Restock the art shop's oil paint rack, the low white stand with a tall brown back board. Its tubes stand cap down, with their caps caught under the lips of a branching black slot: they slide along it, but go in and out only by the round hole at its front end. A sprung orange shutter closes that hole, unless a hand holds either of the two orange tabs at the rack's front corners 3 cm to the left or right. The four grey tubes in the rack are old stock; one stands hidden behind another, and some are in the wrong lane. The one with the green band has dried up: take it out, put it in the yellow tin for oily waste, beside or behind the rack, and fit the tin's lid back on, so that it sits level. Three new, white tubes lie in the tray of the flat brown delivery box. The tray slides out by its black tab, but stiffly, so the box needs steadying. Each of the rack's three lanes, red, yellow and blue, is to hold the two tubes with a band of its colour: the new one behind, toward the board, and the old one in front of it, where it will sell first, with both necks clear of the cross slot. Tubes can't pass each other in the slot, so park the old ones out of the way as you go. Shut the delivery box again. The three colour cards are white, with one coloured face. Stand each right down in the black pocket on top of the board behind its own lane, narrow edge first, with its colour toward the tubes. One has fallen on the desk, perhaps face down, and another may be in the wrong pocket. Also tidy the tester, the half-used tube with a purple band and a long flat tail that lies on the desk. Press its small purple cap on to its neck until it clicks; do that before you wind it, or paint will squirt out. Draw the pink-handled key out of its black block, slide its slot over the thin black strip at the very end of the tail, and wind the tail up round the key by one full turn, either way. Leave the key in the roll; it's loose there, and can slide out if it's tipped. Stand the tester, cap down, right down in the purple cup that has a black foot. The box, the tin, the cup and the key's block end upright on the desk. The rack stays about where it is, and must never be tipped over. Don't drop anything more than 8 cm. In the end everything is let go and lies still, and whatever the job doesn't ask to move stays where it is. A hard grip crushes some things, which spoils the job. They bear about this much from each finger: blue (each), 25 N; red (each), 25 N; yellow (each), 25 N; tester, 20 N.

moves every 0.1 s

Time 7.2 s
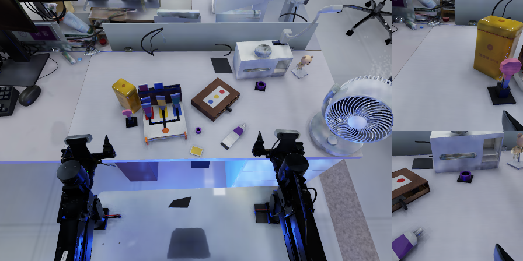C561 R572677344498524597600508500088 L417677338488522597599499512088

R498501501498496495464 L500500500500500500460
R496503503496491490464 L500500500500500500460
R491502505494483481478 L500500500500500500460
R486499507493476475500 L500500500500500500476
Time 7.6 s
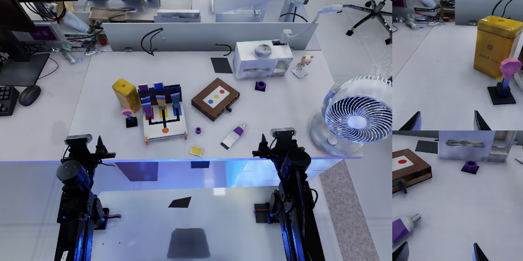C561 R571680345491534594599493512052 L417677338488522597599499512038

R484500509492472471500 L500500500500500500488
R483501510492471470500
R483502510493472470500 L503500503496504503500
R484504509492472470500 L505501507492509507500
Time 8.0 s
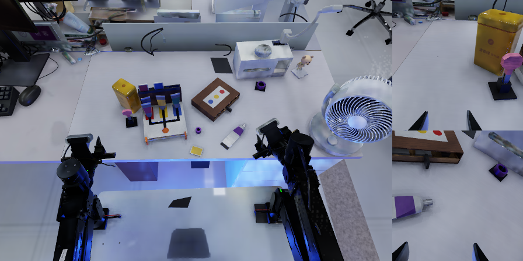C561 R566682349476551583581464546052 L417679339490528596599501510031

R484507508491472471500 L510497514487517513500
R484508507490473471500 L515494520483523517500
R486509507490474470500 L518494523481527519500
R488510507490474470500 L518497523481527520500
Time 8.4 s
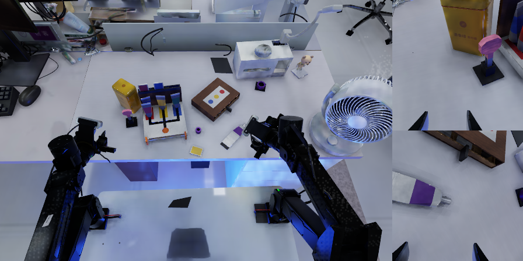C561 R560685352473571565543448574052 L422678346509551586596517480031

R488510507489474471500 L519501522479527520500
R488510507489474471500 L519503522478527520500
R488510506489474471500 L518503521478527520500
R489510505489474471500 L517505520477527520500
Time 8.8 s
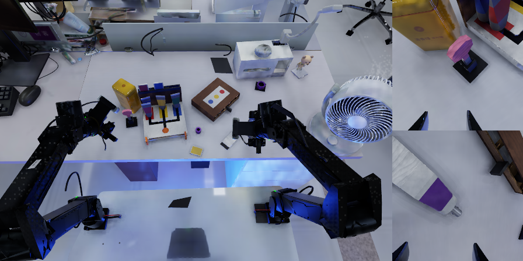C561 R555689356484586548496451587052 L428678356520577561578525443031

R490509505489474471500 L516505518476526520500
R491508505488474470500 L515504516476526520500
R492508504488475470500 L514504514476526520500
R494508503488475470500 L513504513476526520500
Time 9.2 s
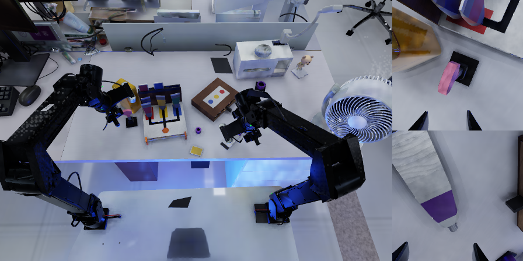C561 R550692359505594534453472584052 L434678366515595529548518414031

R496507501489477473500 L510503508477524519500
R497505501490479476500 L507502504478522517500
R499502500492485482500 L502501499484516512500
R500501499494489488500 L500501496488511508500
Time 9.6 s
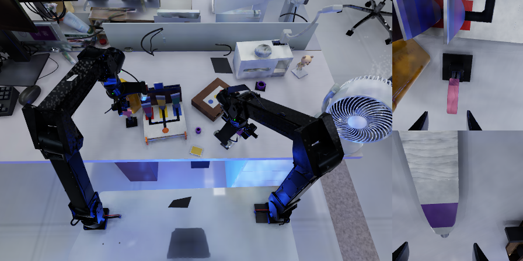C561 R548694360522593528430495571052 L438679371503600504524503403031

R502499497496494493500 L498499495493505505500
R502499497498497497500 L498499495497502502500
R501499497 L498499495
R501499497 L499498496
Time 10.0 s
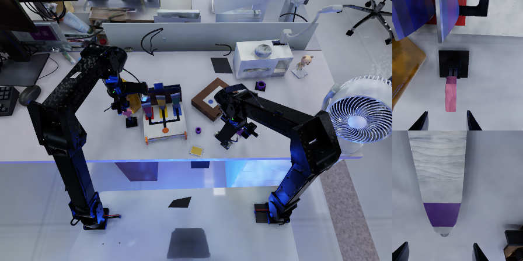C561 R548694360525593527428499569052 L438679371500600501521500402031

R501499497 L499498496
R501499497 L499498496
R501499498 L499498497
R501499498 L499499498
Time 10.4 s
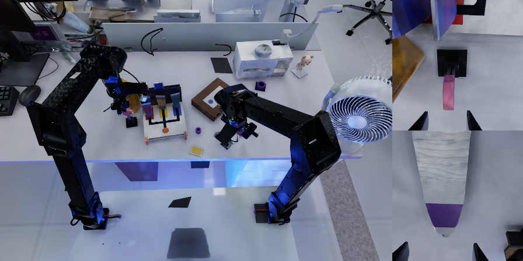C561 R548694360525593527427500569052 L437679370500600500521500402031

hold
hold
hold
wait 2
R502509503 L500507501
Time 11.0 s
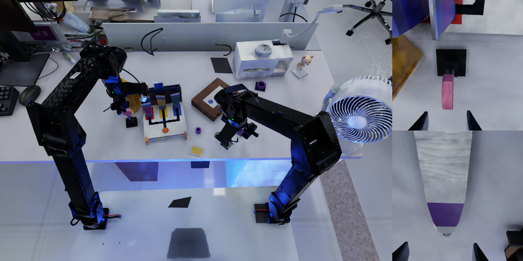C561 R548694360525593527427500569052 L437679370500600500520500402031

R504517505 L501513501
R503516506 L501512503
R503513506 L501510503
R502512506 L500510503
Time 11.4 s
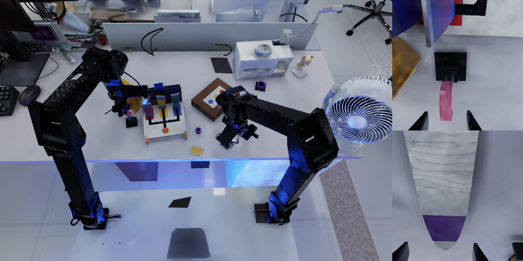C561 R549699361526593527427500568052 L437682370500600500520500402031

R502513505 L500511502500500501500
R501509504 L501508502
R501508504 L500508502
R501508504 L500508502
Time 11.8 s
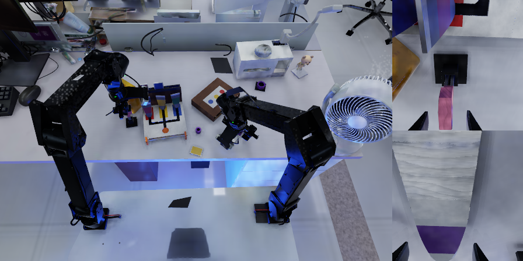C561 R550702362526593527427500568052 L437685370500600500520500402031

R502509503 L500509502
R502509503 L500510501
R501509503 L500509501
R500506502 L500506502
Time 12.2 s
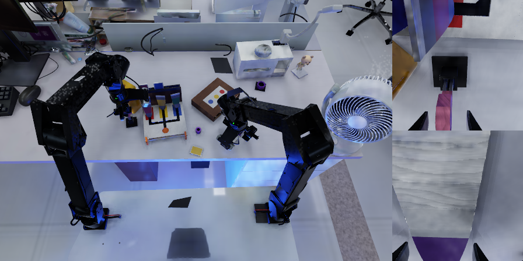C561 R551705363526593527427500569052 L438687370500600500520500402031

R499503502 L501504502
R499502501 L501503501
R499502501 L500503501
R499502501 L500503501
R499502501 L500503501
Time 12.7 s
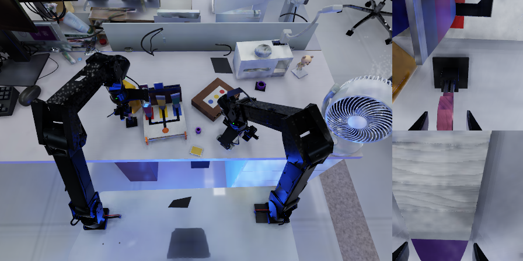C561 R551705363526593527427500569052 L438688370500600500520500402031

R499502501
hold
hold
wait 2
R500500501500500499494 L500500500500500500494
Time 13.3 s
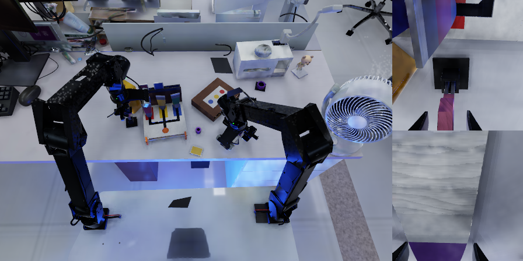C561 R551706363525593527427500569051 L438688370500600500520500402030

R500500500500500499494 L500500500500500500494
R500500500500500499488 L500500500500500500488
R501500499500500499488 L500500500500500500488
R501499499500500499488 L500500500500500500489
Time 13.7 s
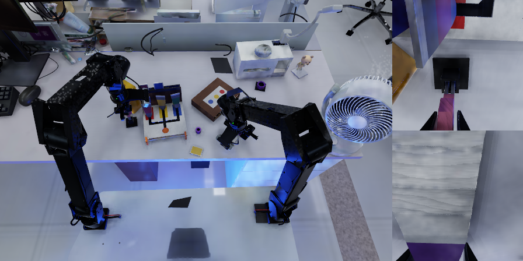C561 R551706363525593527427500569035 L438688370500600500520500402014

R501499500500500500488 L500500500500500500491
R500500499500500500488 L500500500500500500493
R500500500500500500488 L500500500500500500495
R500500500500500500494 L500500500500500500495
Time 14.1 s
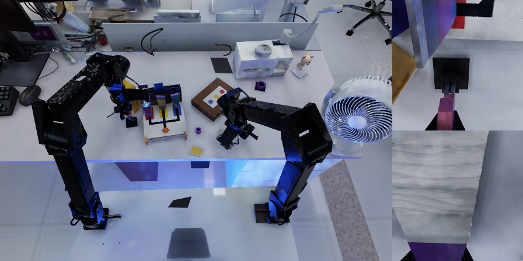C561 R551706363526593527427500568032 L438688370500600500520500402010

R500500500500500500494 L500500500500500500495
R500500500500500500494 L500494500500500500504
R500500500500500500504 L500489500
L500485500
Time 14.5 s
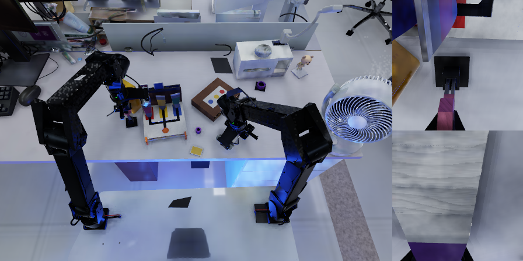C561 R551706363526593527427500568032 L438686370500600500520500402010

L500484499
L500480498
L500477498
R500490500 L505482490505512500500
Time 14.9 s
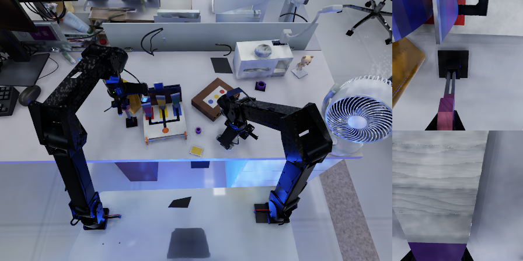C561 R551705363526593527427501568032 L438680370500600501519501402010

R500479499 L510489481509525499500
R494472500501506508500 L517493481514534499500
R488472500501511516500 L521496486516537498500
R480483499500517527500 L526499490517538498500
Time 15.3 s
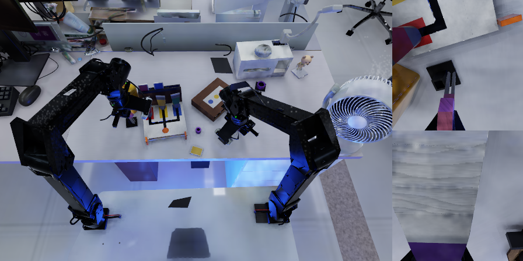C561 R548696363516595526433491574032 L443679361503599515479515403010

R474492498500520533500 L530499492517539498500
R468496499500522537500 L534498495517539497500
R465495501501523538500 L536497497517539497500
R463494503501523538500 L539497500517538498500
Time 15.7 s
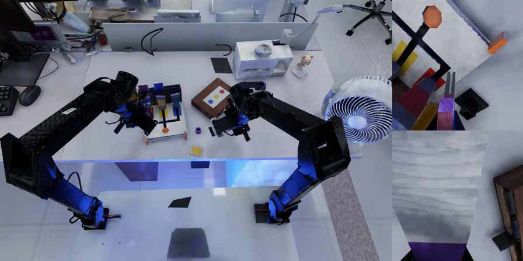C561 R539695362482595524466471589032 L455680358515595528437532429010

R462493504501523538500 L541497502517538498500
R461491505502523539500 L542497505517539497500
R461489506502523539500 L543496507517539497500
R461487507502523539500 L545495510517539497500
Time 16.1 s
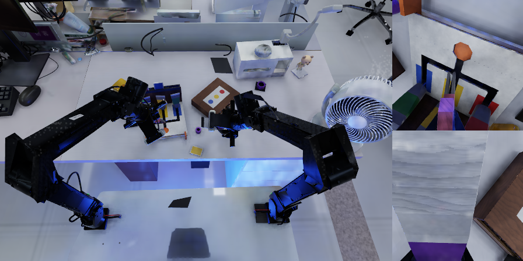C561 R527695361452581534508466594032 L470681360533588534414542473010

R461486507503523540500 L546497511517539498500
R462484507503523540500 L547497515517539497500
R464482508504523541500 L547495518518539497500
R466481509504523541500 L543494518517536497500
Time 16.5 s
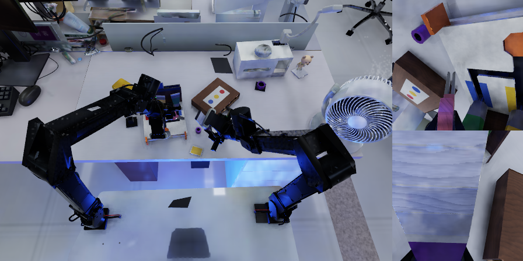C561 R516694360435558549544477587032 L484682366547583530412544517010

R470481509504524540500 L539493517515533497500
R479487510504519532500 L528494513511524497500
R487494509504513524500 L519495508508517498500
R494493507504507514500 L510494504505509498500
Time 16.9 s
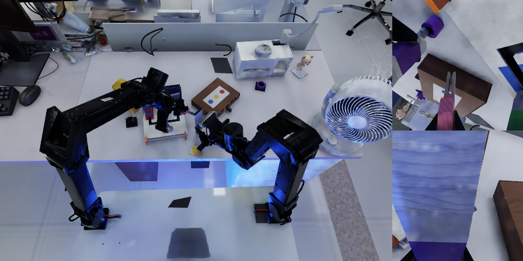C561 R507695362432532566569498572032 L495682371558578524424541550010

R497492502503503507500 L506494501502504498500
R499493501502501503500 L504495500
R499494501502500503500 L503495501
R499494501502500502500 L503496500
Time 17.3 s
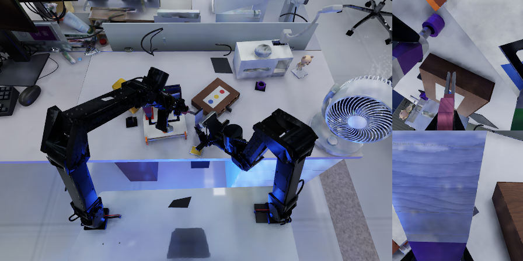C561 R507695362433530567571500571032 L495682371558578524425541552010

R499494501 L503495500
R499495501 L502496501
R499496501 L502497501
R500497500
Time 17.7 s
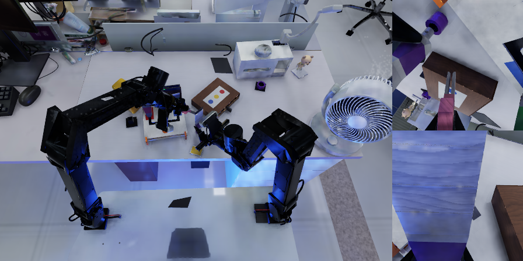C561 R507694362432529568571500571032 L496681371559577523425541552010

R500498500
hold
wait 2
R499501500500500501500
R499503500501500502500
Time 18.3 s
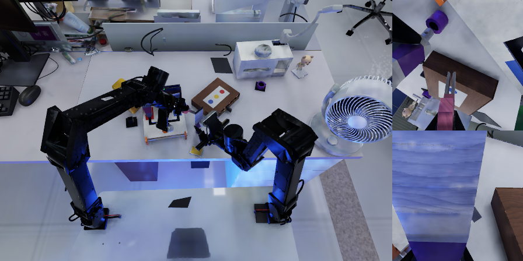C561 R507693363432527568571500571032 L496681372559577524426541552010

R499505500
R499505499
R499505499
R500506499
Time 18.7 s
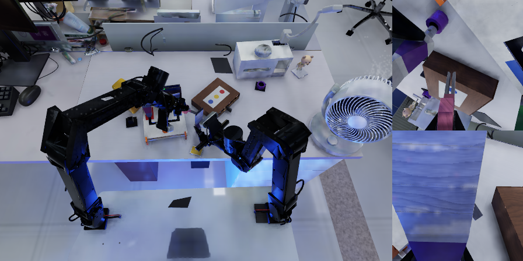C561 R507695363432526568571500571032 L496681372559577524426541552010

R500507499
R500506499
R500505500
R500503499
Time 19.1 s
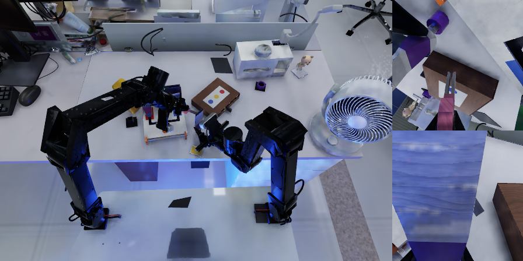C561 R507696362432526568571500571032 L496681372559577524426541552010

R500502499
R500502500
R500502500
R500502499
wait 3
R500502500
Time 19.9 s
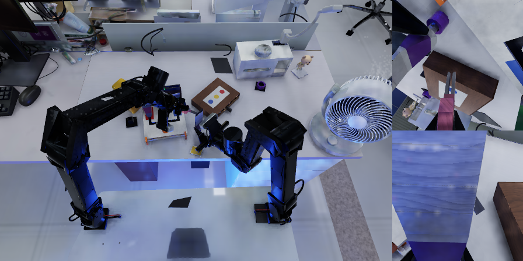C561 R507696362432526568571500571032 L496681372559577524426541552010

R499504500
R499504500
R500503500
R500505500
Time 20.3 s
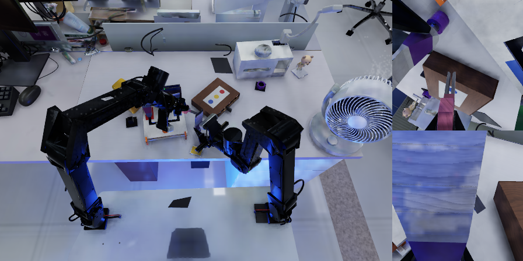C561 R506697362432525569571500571032 L496681372559577524426541552010

R500507500
R500508500
R501507500
R501503500
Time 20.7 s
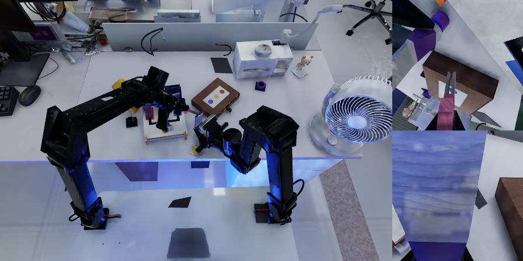C561 R506699362432525568571500571032 L496681372559577524426541552010

R501503500
R501498500
R501493500
R501489500
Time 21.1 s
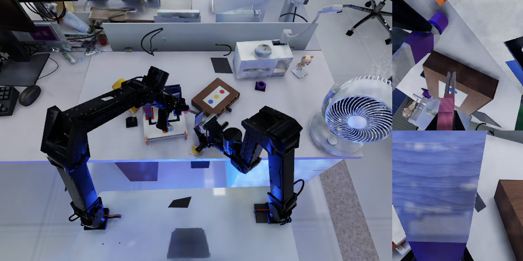C561 R506697362432525568571500571032 L496681372559577524426541552010

R500488500
R501494499
hold
hold
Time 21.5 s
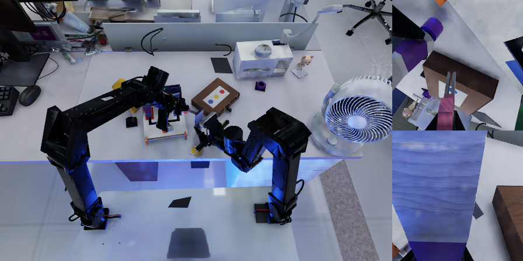C561 R507695362432526568571500571032 L496681372559577524426541552010

hold
hold
hold
R500506500
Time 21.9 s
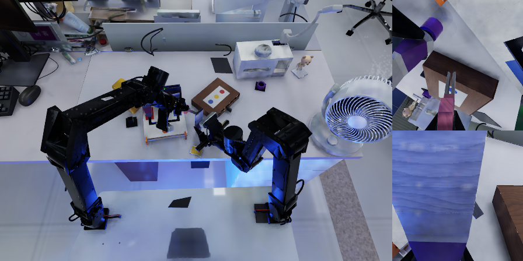C561 R507695362432526568571500571032 L496681372559577524426541552010

R499512501
R499512501
R500507501
R500504501
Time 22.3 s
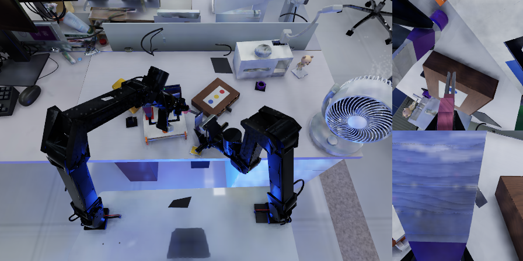C561 R507699362432526568571500571032 L496681372559577524426541552010

R500505501
R500505501
R501505500
R501506499
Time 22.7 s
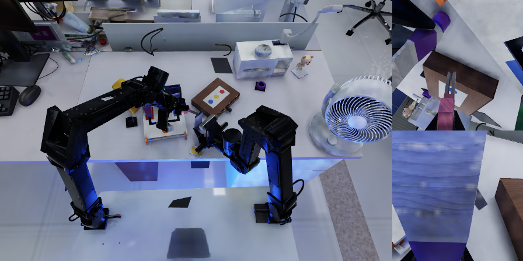C561 R506699363431525568571500571032 L496681372559577524426541552010

R501506499
R501500499
R501495499
R501491499
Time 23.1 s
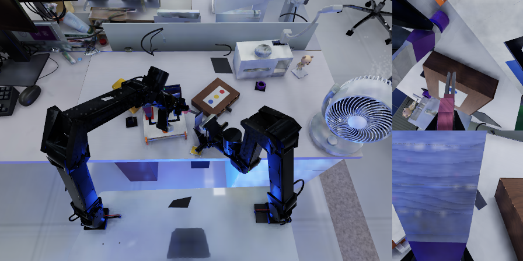C561 R506698362432526568571500571032 L496681372559577524426541552010

R501488500
R500492500
R500497500
hold
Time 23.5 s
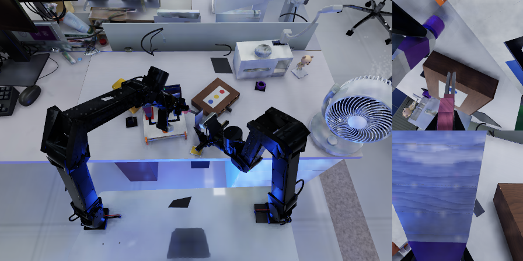C561 R507695362432527568571500571032 L496681372559577524426541552010

hold
R500498501
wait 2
L496496498505501497500
L493492495510501494500
L486481489519503488500
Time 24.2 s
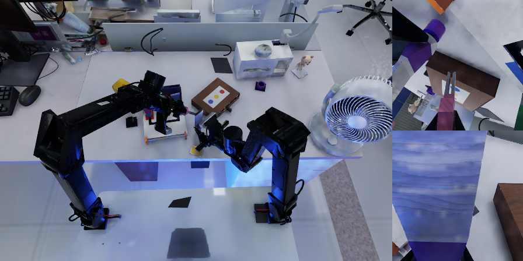C561 R507695362432527568571500571032 L494680369563572528428540557010

L480472488527503483500
L476465486531504481500
L476462485533504480500
L475461484533504480500
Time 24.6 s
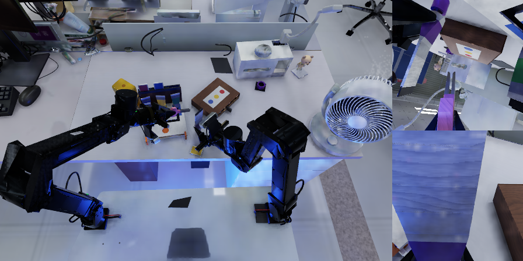C561 R507695362432527568571500571032 L485669361578542547439531573010

L475461483533504480500
R499494503498504499500 L479464485531504483500
R497487507497508498500 L483469487527503485500
R494479512493513496500 L489477491519502489500
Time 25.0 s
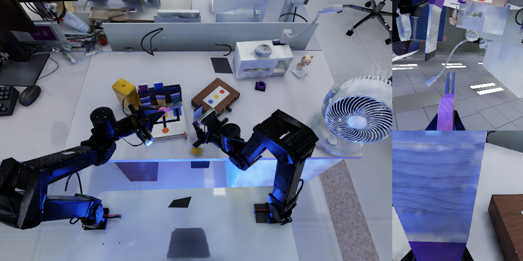C561 R505689365436527572575500566032 L477659355585508552447515584010

R494476516490517494500 L492483495513501492500
R497483513490515494500 L502492502507500496500
R501496507491512494500 L511497507503499498500
R503506502493506495500 L515498511
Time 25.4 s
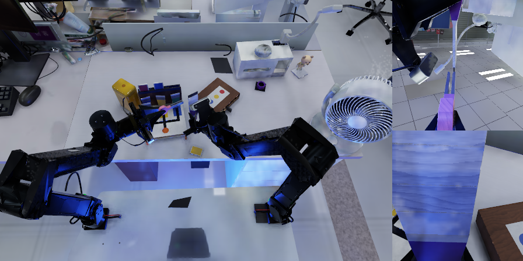C561 R502682369450536579585501553032 L480656355587500550450510586010

R502505500496503498500 L514497513
R502503500 L508497509
L502498505
L498499503
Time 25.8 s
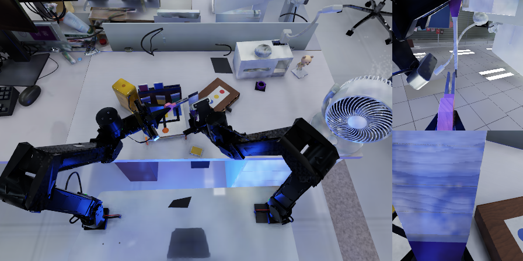C561 R503682369452538579586501552032 L483656357586500550450510586010

L498499503
L498499503
L498500503
hold
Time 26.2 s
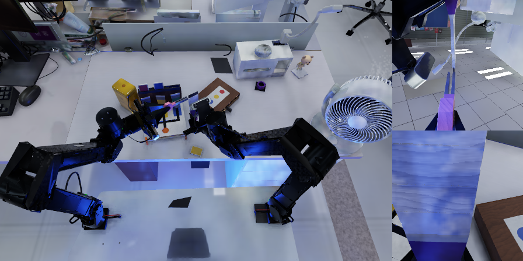C561 R503683369452538579586501552032 L483656358586500551449509585010

hold
hold
hold
L501499501500500501490
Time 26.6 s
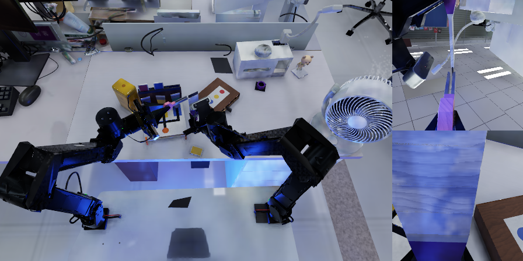C561 R503683369452538579586501552032 L482656358586500552449509585010

L502498502
L503498502
L504499502
L505500502
